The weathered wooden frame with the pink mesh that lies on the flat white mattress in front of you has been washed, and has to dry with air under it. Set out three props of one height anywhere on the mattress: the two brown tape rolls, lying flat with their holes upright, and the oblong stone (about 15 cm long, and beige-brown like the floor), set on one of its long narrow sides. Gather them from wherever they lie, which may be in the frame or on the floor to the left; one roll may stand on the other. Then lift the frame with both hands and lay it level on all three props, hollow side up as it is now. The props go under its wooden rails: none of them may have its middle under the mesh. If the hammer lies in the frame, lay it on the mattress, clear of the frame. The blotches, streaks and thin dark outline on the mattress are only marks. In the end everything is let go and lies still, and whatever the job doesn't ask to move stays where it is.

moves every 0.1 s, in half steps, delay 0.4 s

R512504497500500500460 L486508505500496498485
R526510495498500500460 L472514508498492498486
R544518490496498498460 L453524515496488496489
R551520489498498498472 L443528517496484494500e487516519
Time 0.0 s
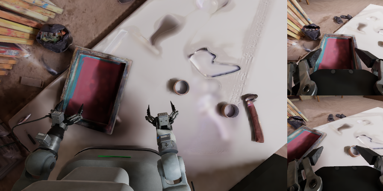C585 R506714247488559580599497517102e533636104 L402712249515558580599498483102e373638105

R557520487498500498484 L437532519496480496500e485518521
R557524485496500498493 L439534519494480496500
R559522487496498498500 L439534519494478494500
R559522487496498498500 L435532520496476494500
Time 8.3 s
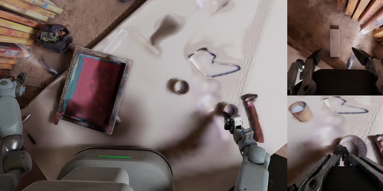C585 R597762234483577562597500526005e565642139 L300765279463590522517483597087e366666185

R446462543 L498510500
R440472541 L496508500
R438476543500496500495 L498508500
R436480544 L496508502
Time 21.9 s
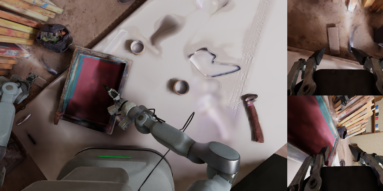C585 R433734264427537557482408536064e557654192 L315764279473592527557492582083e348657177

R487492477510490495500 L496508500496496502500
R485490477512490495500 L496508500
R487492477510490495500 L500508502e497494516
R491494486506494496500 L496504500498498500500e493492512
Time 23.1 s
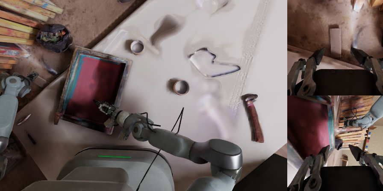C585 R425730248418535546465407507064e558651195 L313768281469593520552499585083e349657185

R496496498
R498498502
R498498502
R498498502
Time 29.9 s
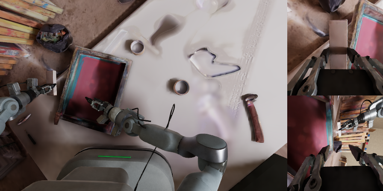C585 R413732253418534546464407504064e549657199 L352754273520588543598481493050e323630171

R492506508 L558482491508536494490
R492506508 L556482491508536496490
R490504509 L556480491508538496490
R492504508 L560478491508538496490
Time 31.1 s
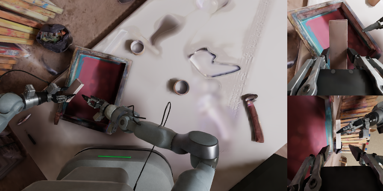C585 R407735256418534546464407504064e543659201 L390745261558579520557478421050e323628179

R492504506 L538480498504514496490
R494504506 L532482498502512496490
R498502504 L518488503502506498490
R496502506 L516488503502506500490
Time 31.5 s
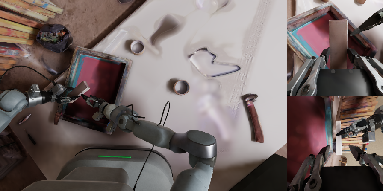C585 R406735257418534546464407504064e541660201 L396743260561578516548479415050e323629181

R494502506 L516488501502506500490
R492504506 L520486503502506498490e504506498
R496504506 L516488501e504508496
R496502506 L510490503
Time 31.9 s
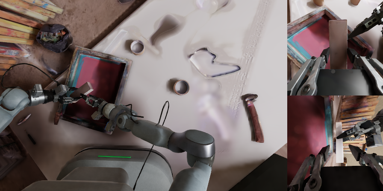C585 R405736258418534546464407504064e540660202 L400741259562577512543479412050e324630182

R494502506 L504494504
R494502504 L502496504
R496502504 L504496504
R498502504 L502496504
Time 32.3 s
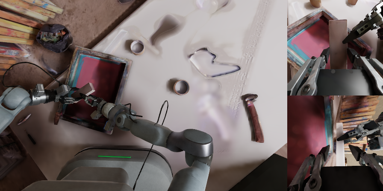C585 R404737258418534546464407505064e539661202 L403740258563577511540480411050e324630182

R496500504 L502496502
hold
hold
hold
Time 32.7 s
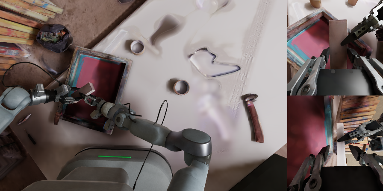C585 R403737259418534546464407505064e538661203 L403739259563577511540480411050e324630182

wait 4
R500500500500500500460
R500500500500500500460
R500500500500500500460
R500500500500500500472
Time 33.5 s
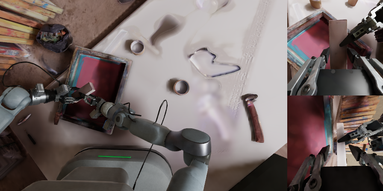C585 R403737259418534546464407505064e537661203 L403739259563577511540480411050e324630182

R504504500500500498483
R504506500500500498485
R504506500500500498485
R504506500500500498485
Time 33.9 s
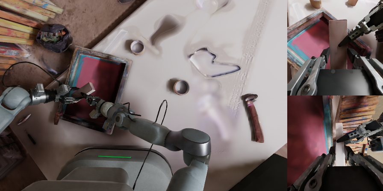C585 R402736259418533546465407504023e537661203 L403739259563577511540480411050e324630182

R504506500
R504506500
R504506500
R504504500
R504504500
R504504498
R504504498
R504504500
R504504500
R504504500
R504504500
R504504500
R504504500
R504504500 L500500500500500500537
R504504500 L500500500500500500537
R496492500 L494502500500500500531
R480476499502500506490 L492502498500500502512
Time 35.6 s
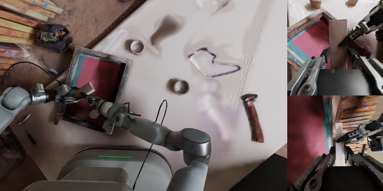C585 R402736259418534546464407504023e538661203 L403739259563577511540480411050e324630182

R484480499 L484494497
R490488501 L480484495
R496496502 L472472494500498500500
L468464492500496500500
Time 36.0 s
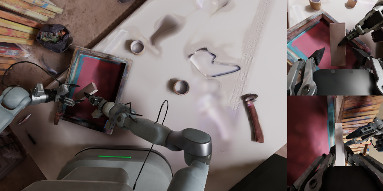C585 R404739259419536546462408505023e538661203 L403738259564576511540480411086e324629182

R514500493494502500490 L458472494502486502500
R529502484490506501490 L456482496504478504500
R547504475484510501490 L456504492504474506500
R554506467478512501490 L460518498504472506500
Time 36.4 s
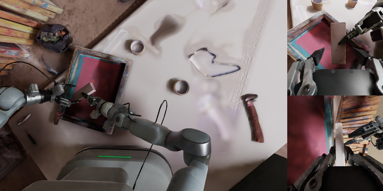C585 R403737259418535546463407505023e539661202 L398733258563576512541480411087e321624180

R558504465474514503490 L464528496502472506500
R558504465472516504490 L466528498504472506500
R556504463470518502490 L470528500504472504500
R556504463470518502490 L470530498502472504500
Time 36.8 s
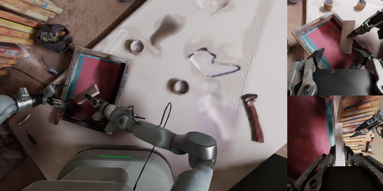C585 R411738255421539547465408517023e544660198 L389732260557577527558485420087e317617175

R554504465468518504490 L470530500504472506500
R554506467468518504490 L474528499504472506500
R552506467468518502490 L474530497504472504500
R550506467468518502490 L472530500504472504500e511526473
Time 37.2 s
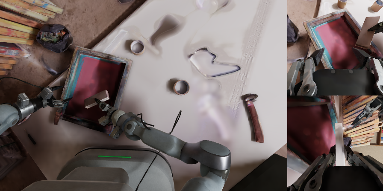C585 R423739249426548548470413540023e553656191 L382737261547578541574490434087e317616171

R550506467468518504490e530482460 L468532500504472504500e513528473
R550508469468518502490e528482460 L464532502504470504500
R550510467468518502490 L464530502502474504500
R548508469468518504490 L468528500502478504500
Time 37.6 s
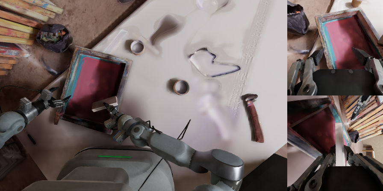C585 R434741242432557545479425563023e560653184 L376742263535578553586495450087e318619168

R550512467468518502490 L468520502502482504500
R552512467468518502490 L472518498500486502500
R550512467468518504490 L476512499500492502500
R552516467470516502490 L482510499500494502500
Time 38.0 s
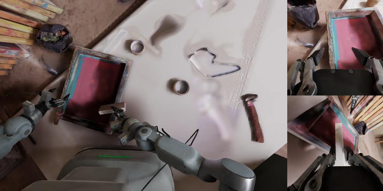C585 R444743237436566540490442581023e566649178 L370747264523576560594498466087e320624164

R552518465468516502490 L488506499
R554520465468518502490 L494504496
R556522467470518502490 L496504496
R556526465470516502490 L496504496
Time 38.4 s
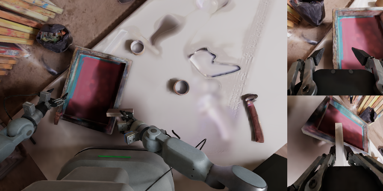C585 R455746231440573533503461592023e571644174 L366749264518576562596500473087e321626163

R552534467472514502490 L496504496
R547534473478512501490 L498504498
R531526480486508501490 L498502498
R523526483488506501490
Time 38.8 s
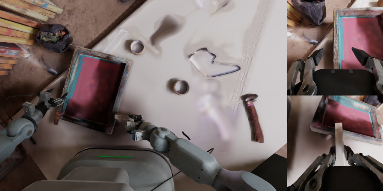C585 R465750224443578524516483597023e574640171 L365750264517576562596500473087e321626163

R515526485488504503490
R513526487488504501490
R508516492492502500490e493508490
R502514496e491510490
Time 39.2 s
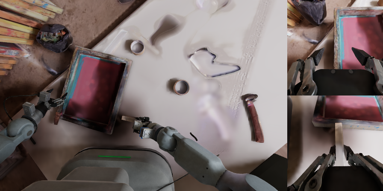C585 R472756221444580519523494597023e575639170 L365750264517576562596500474087e321626163

R500516496
R500518492
R500516492496500500490
R500514492
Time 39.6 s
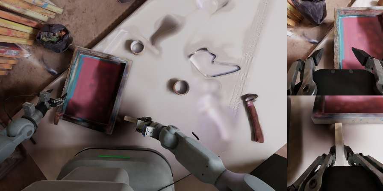C585 R474760220444581516525498597023e574640169 L365750264517576562596500474087e321626163

R500514494
R498510494
R498504492
R498500492
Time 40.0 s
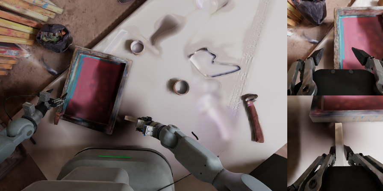C585 R474763220444581516526499597023e573642169 L365750264517577562596500474087e321626163

R498500492
R498500492
R498500492
R500500494
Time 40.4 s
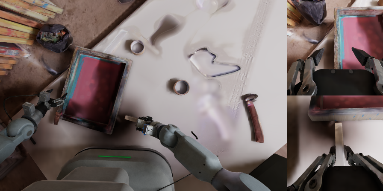C585 R474764220444581516526499597023e572643169 L365750264517577562596500474087e321626163

hold
hold
hold
hold
hold
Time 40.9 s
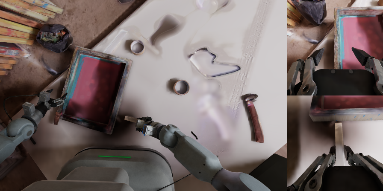C585 R474764219444581515525500597023e572643169 L365750264517577562596500474087e321626163

R500500500500500500540 L502500500500500500480
R500498500500500500540 L502500500500500500480
R502500500500500500538 L502500500500500500486
R504500500500500500519
R508484498500502500507
R510470497
R516456505498512498500
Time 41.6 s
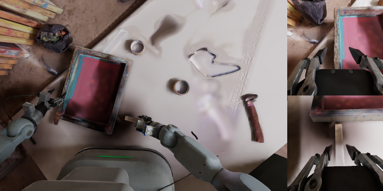C585 R473763219443581515525500597060e573642169 L365750264517577562597500474068e321626163

R521448513498522498500
R518458529496530498500
R512474541494534496500
R501484550496536496500
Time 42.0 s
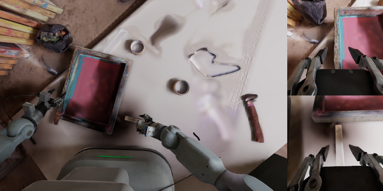C585 R476759219444581516529501596066e575639168 L365750264517576562597500474068e321626163

R489488547496536498500
R480492541494536498500
R478494541496536496500
R474494539496536496500
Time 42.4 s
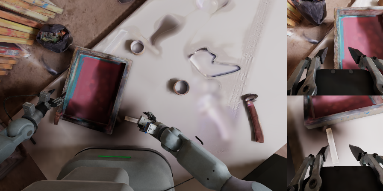C585 R480753227452584526551503586066e575638165 L365750264517577562596500474068e321626163

R472496534494536498500
R472496534494536498500
R474498531494536498500
R472496530496536498500e444546497
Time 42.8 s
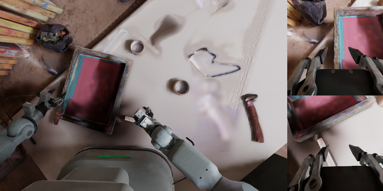C585 R476752235462586533572505570066e568645161 L365750264517577562596500474068e321626163

R473498527494536496500e442542505
R469500528494534496500
R463498528494536498500
R469500526494538496500e420542504
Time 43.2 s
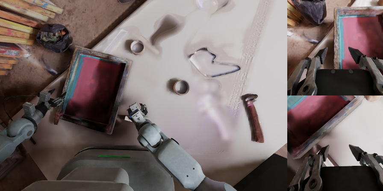C585 R471752242473588538588506548066e556656157 L365750264517577562596500474068e321626163

R469502524494536496500e425536516
R467500528496534496500
R461500526494536496500
R465500528494536496500e416526531
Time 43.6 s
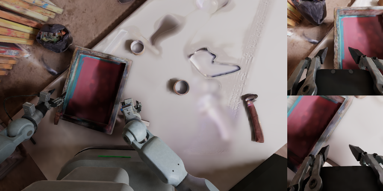C585 R465751247485591539597506523066e540665156 L365750264517577562596500474068e321626163

R465500528494534498500e432520546
R481500521496518496500
R477498513496514498500
R483500513498516496500e476506539
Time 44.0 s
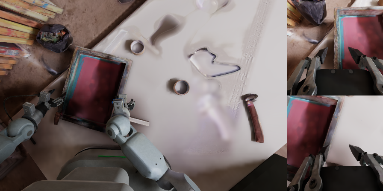C585 R458751252498593538600504497066e524671159 L365750264517577562596500474068e321626163

R479498517498516500500e487504549
R487498517498510498500
R489498513498508498500
R486498509498508498500e496500538
